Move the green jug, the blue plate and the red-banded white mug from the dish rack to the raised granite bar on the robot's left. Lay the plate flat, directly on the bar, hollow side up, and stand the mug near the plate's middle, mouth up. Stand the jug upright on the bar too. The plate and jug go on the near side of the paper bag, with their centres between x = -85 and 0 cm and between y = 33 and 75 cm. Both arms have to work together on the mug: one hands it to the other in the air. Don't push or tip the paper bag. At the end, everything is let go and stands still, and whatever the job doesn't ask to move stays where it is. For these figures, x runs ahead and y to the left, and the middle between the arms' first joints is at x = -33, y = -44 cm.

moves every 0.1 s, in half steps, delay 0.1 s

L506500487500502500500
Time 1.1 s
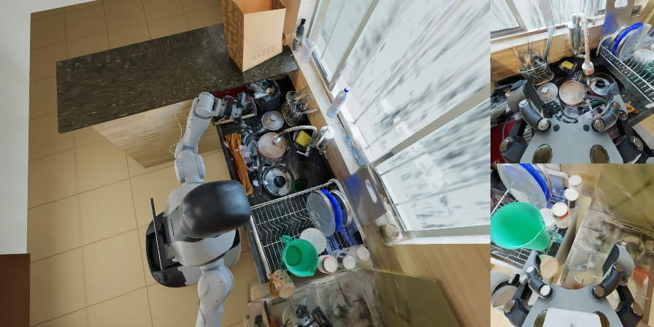C571 R573767187565558549562497421121e463764140 L514763399596527488488500401121e418805370

L513500473499506502500
L524500453498510503500e467478510
L530500440497514501500e459468516
L530510433498516506500
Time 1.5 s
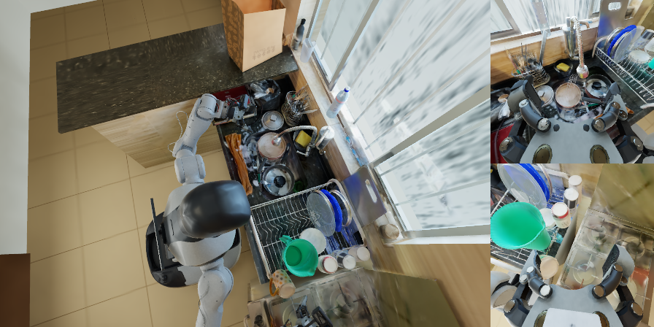C571 R573767187565558549562497421121e463764140 L518762391595527482481499402121e416803372

L531508432498516506500
L532502430498516503500
L531500432496514502500e490472522
L531500432498516503500e491468528
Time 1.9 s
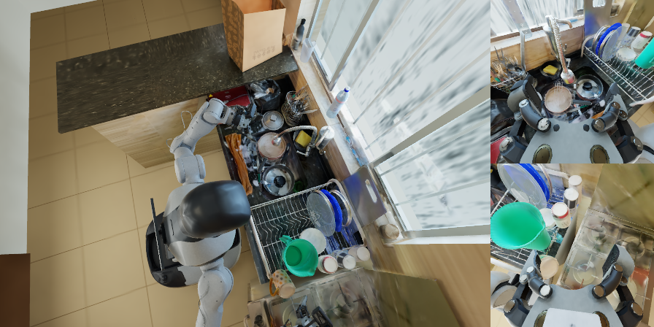C571 R573767187565558549562497421121e463764140 L525762378592528472472496404121e414799375

L531506432498516506500
L531502432498516503489
L529500430499516504489
L531502432498516506487
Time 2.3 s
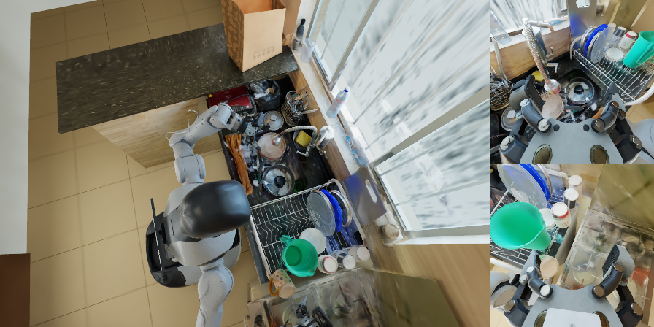C571 R573767187565558549562497421121e463764140 L531763364587531462462493408111e416793381

L529500430499516504492
L529500430499514504489
L529500430499516504493
L527502429500516507490
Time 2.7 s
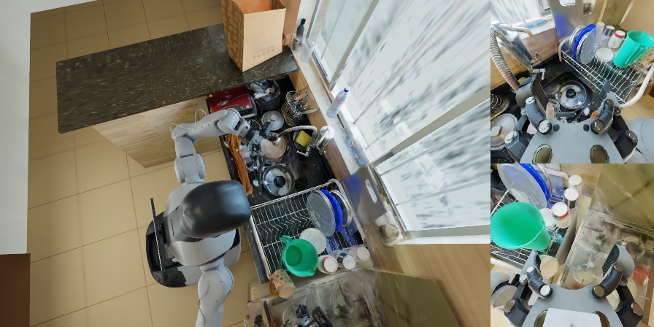C571 R573767187565558549562497421121e463764140 L537763350581533452452491413098e421785388

L528502435500514507493
L527500434500516507489
L527502434500514507492
L527502437502514508489
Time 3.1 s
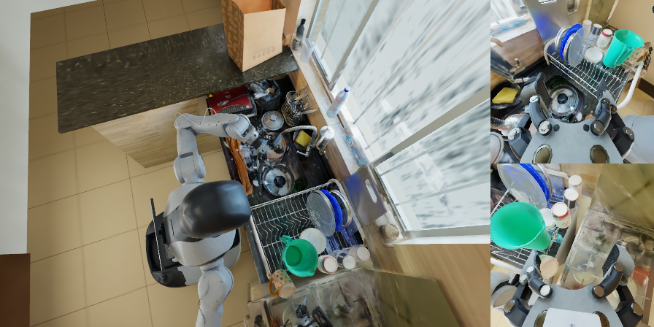C571 R573767187565558549562497421121e463764140 L543763336574536444444487418085e429774395

L526500435503514509492
L526494435503512507489
L526490428501514506493
L526492428500514507489
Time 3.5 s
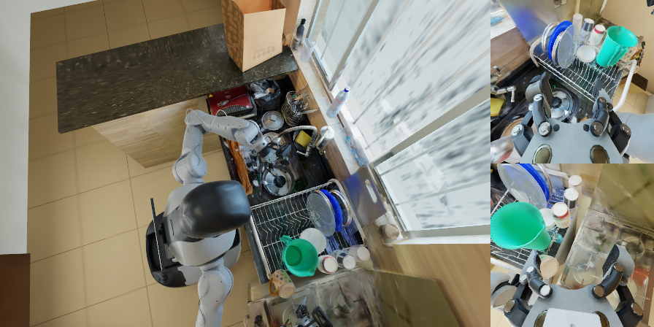C571 R573767187565558549562497421121e463764140 L548764323566543438438484423072e445773395

L526494428500514507492
L526496428500512507489
L526496431502512508493
L524496430502512508490
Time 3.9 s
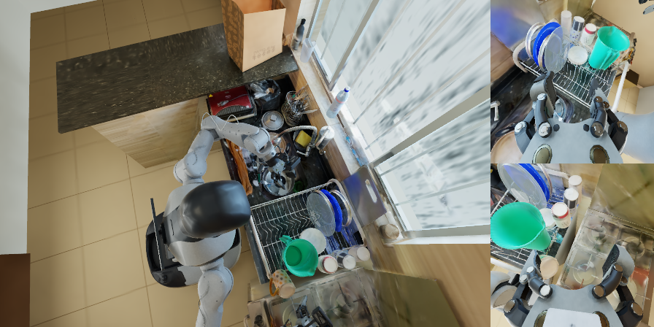C571 R573767187565558549562497421121e463764140 L554764309557547433433480428058e463777390

L526496431500510507493
L524500430500510507493
L526502431502510508500
L526502431502510508500
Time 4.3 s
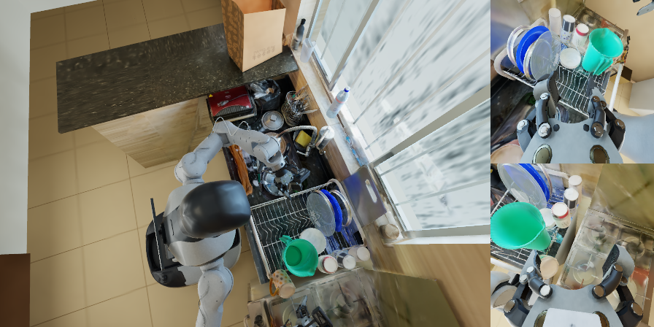C571 R573767187565558549562497421121e463764140 L559764295550551430429477433049e478777382

L526502431502510508500
L525504433502508508500
L525504433502508508500e550476461
L525506433502508508500e548472460
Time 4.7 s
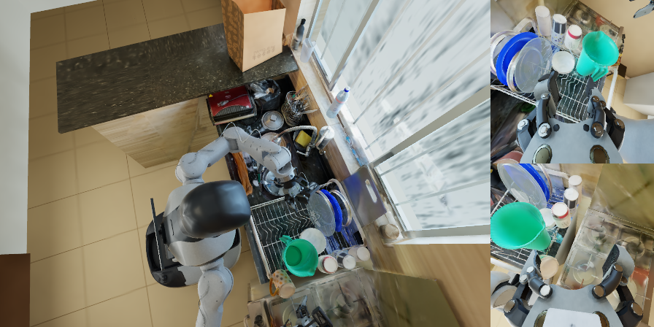C571 R573767187565558549562497421121e463764140 L564765281542554427427473437049e490775372

L527506434502508508500
L525508433502508508500
L525510433503508509500
L515506459504506505500
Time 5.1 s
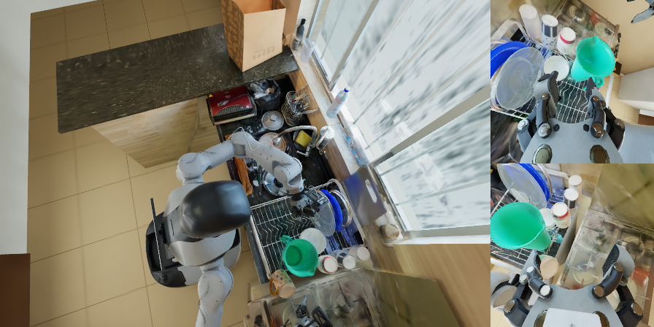C571 R573767187565558549562497421121e463764140 L570766268535558426426469441049e498770363

L513506466502504504500
L515510462501504506500
L513512458503504507500e520476470
L508506477e510478488
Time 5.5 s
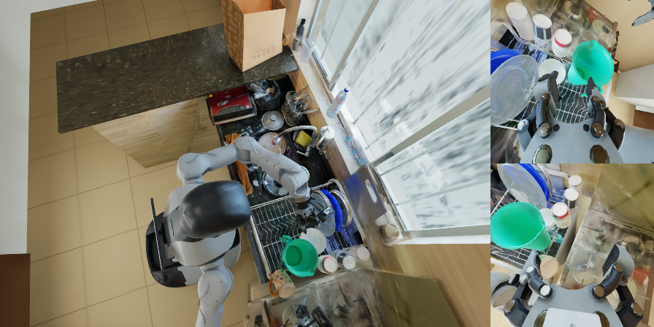C571 R573767187565558549562497421121e463764140 L572768260530560426425466443049e503768357

L507504483503502502500
L508506481
L507508478501502503500
L507506483501502503500
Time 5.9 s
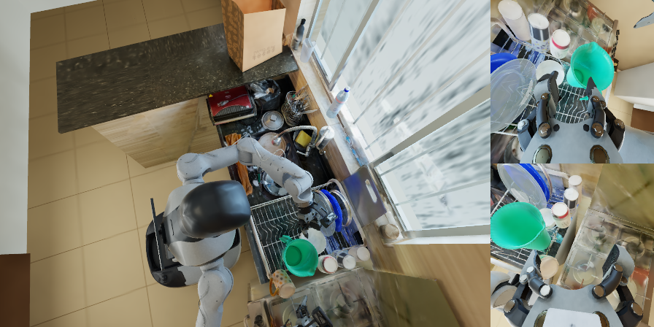C571 R573767187565558549562497421121e463764140 L574769257528561426425466443049e505765353

L504504486
L503502488501502503500
L502504489e506482494
L502504489e505482496
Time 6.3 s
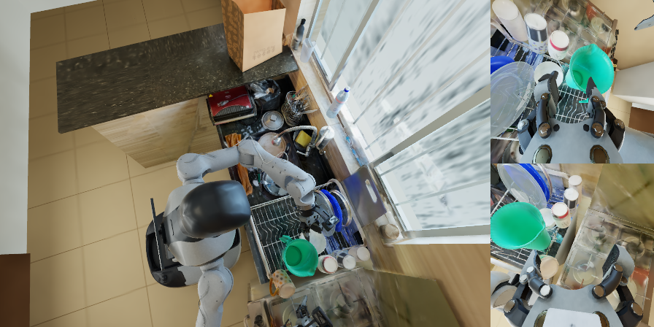C571 R573767187565558549562497421121e463764140 L575770254526561425425464444049e506764351

L505504492503502502500
L504502493
L501500496
hold
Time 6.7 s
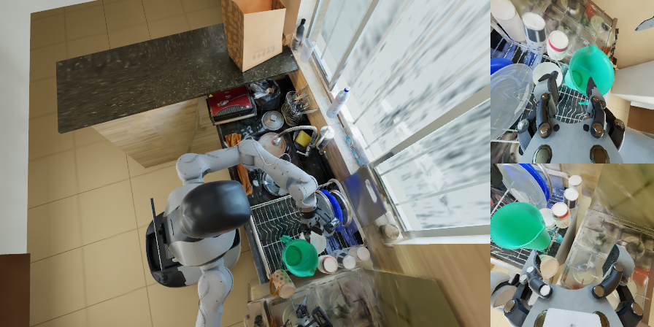C571 R573767187565558549562497421121e463764140 L575771253525562426425464444049e507762350

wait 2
L500512493
L502522487
L504538479
L505548474
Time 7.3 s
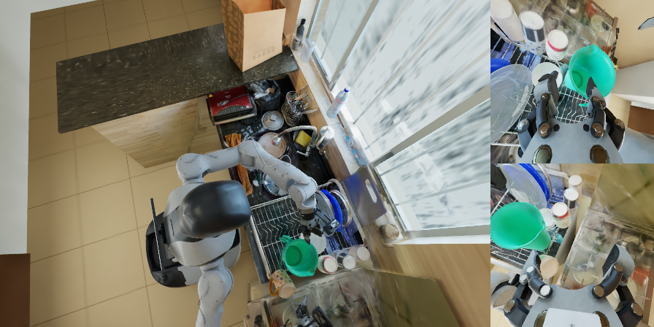C571 R573767187565558549562497421121e463764140 L576774250526562426425465444049e507763348

L505550474
L504546476502500501500
L504538479
L504530479
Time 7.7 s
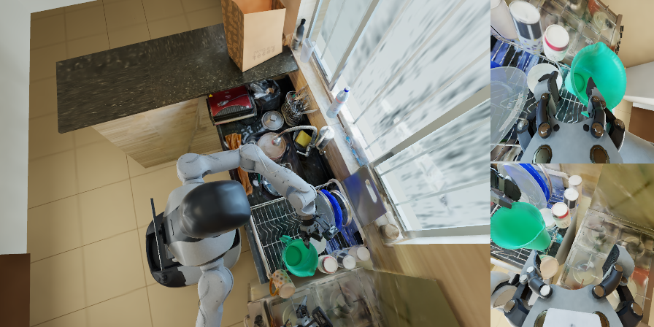C571 R573767187565558549562497421121e463764140 L577783246525563427425465444049e507766345

L508528481
L506528480
L505524484
L503520488
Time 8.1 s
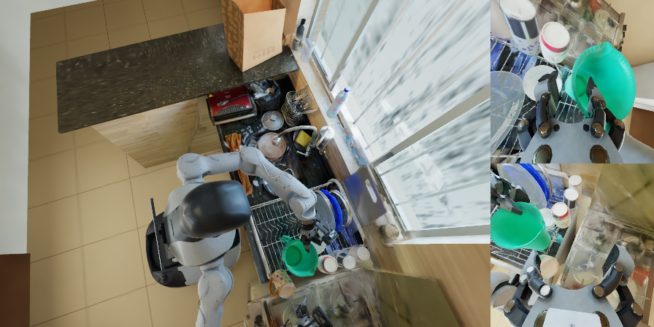C571 R573767187565558549562497421121e463764140 L578788242525563427425465444049e508768342

L502512494502500501460
L499506497502500501460
L501502498500500500465
L502500501500498500484
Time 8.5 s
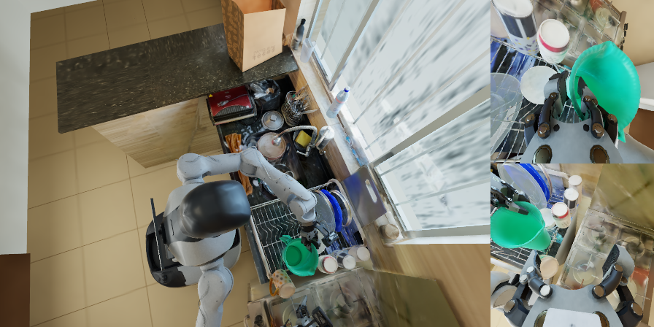C571 R573767187565558549562497421121e463764140 L578789241525564427425465444009e508768341

L502500501500498500492
L500500500500500500492
L500500500500500500492
L501490503
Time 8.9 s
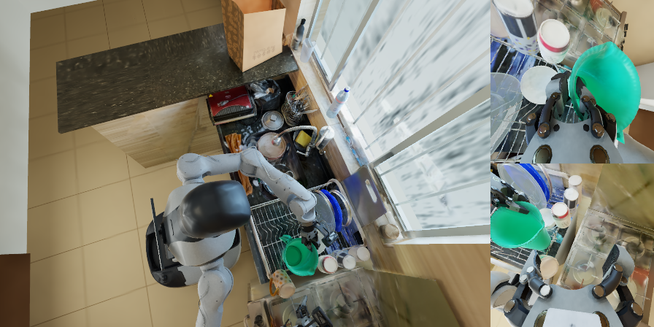C571 R573767187565558549562497421121e463764140 L578789241525564427425465444009e508768341

L499478504
L500454507
L499436509
L497436508
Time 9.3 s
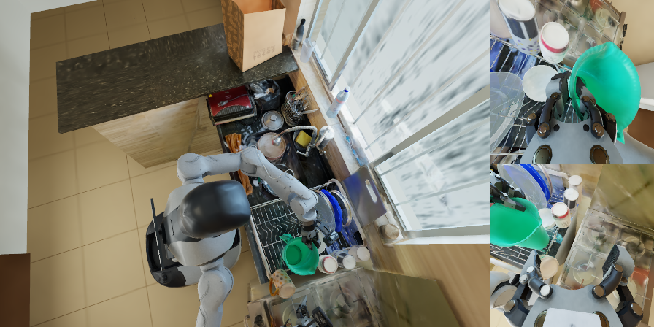C571 R573767187565558549562497421121e463764140 L578783242525564427426464443009e508766341

L498446506e504486498
L499456504e502490497
L499464502
L499470502
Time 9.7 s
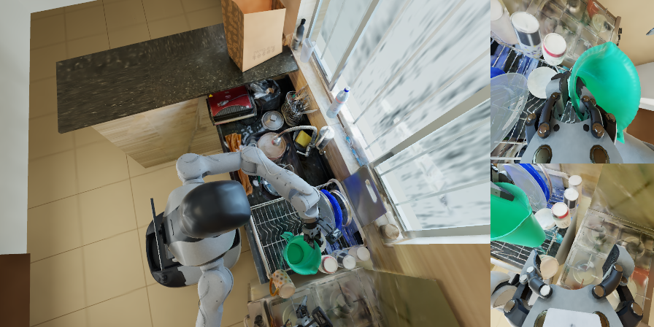C571 R573767187565558549562497421121e463764140 L578775244525564427426465443009e509762341

L499474502
L499478502
L499482502
L499482502
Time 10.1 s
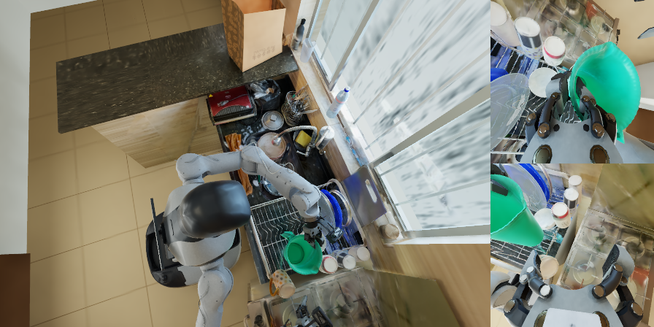C571 R573767187565558549562497421121e463764140 L577772244525564427425465443009e509761341

L499482502
L499482502
L501484503
L502488501
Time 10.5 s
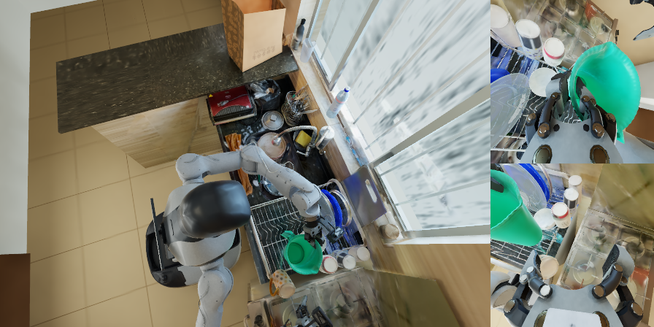C571 R573767187565558549562497421121e463764140 L577769245525564427425465443009e509760341

L500492500
L498494499
L498494499
L498494499
L498494499
L498496499
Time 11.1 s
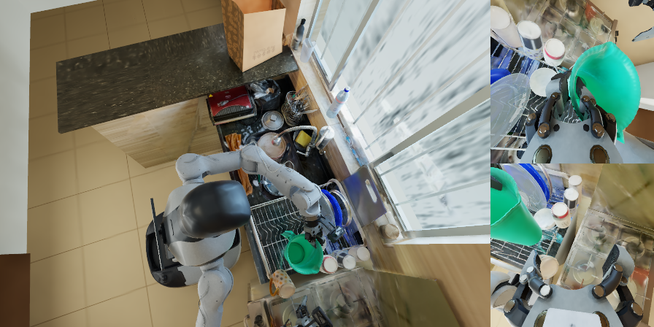C571 R573767187565558549562497421121e463764140 L577769245525564427426465443009e509759341

hold
Le499492504
Le499492504
hold
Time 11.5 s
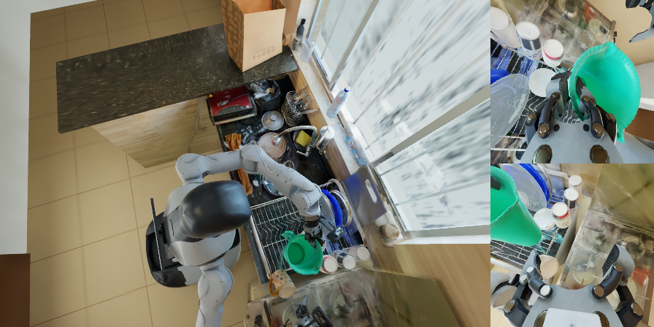C571 R573767187565558549562497421121e463764140 L577768245525564427426464444009e509759342

hold
hold
hold
hold
hold
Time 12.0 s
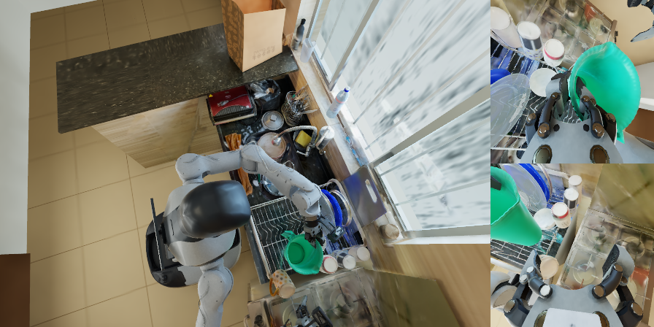C571 R573767187565558549562497421121e463764140 L577769245525564427426464443009e509758343

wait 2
L501490517504498493492
L502484537509496487492
L500476555512494482492
L498474565515492481492
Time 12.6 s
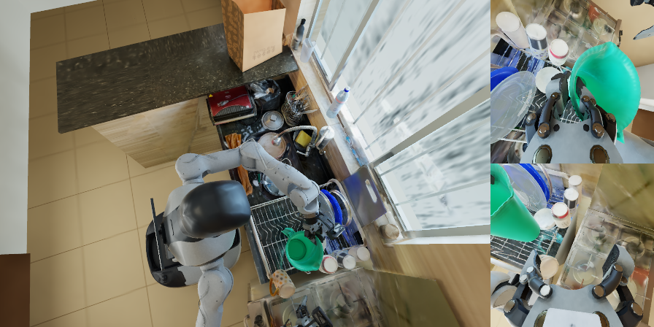C571 R573767187565558549562497421121e463764140 L577766251532565431425473440009e508757348

L497472567516492479492
L495474566515494481492
L492476567515494481492
L494476568515492481492
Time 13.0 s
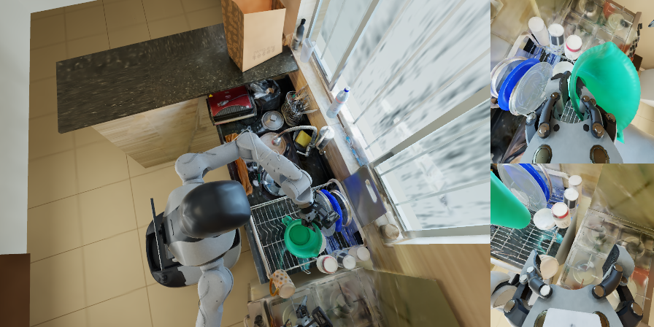C571 R573767187565558549562497421121e463764140 L576760265545567440426491434009e504754358

L488478569513492484492
L485482569512492486492
L485480569510492488492e465478553
L480482566509492489492e462476554
